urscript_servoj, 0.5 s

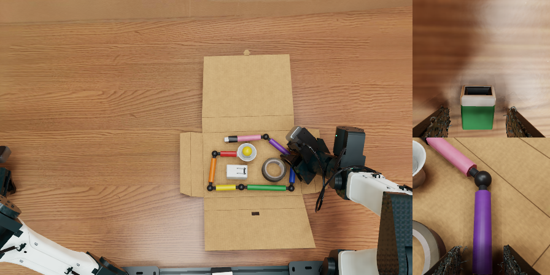R joints -5 90 26 8 -36 -43, 304 -182 21, 50 54 -68, 74 -67 2, 28. L joints 54 122 85 -56 1 55, 229 554 17, -2 -4 -100, -3 -100 4, 38. Camera 20 33 895, 36 0 -93, -3 -100 -1
servoj([-0.0854, 1.5691, 0.4494, 0.1320, -0.6320, -0.7520]) # right
rq_move(177) # right
servoj([0.9342, 2.1245, 1.4872, -0.9830, 0.0172, 0.9599]) # left
rq_move(148) # left

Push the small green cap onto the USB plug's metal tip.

servoj([-0.0845, 1.5583, 0.4473, 0.1314, -0.6325, -0.7477]) # right
servoj([0.9266, 2.1163, 1.5253, -0.9735, 0.0639, 0.9904]) # left
rq_move(146) # left
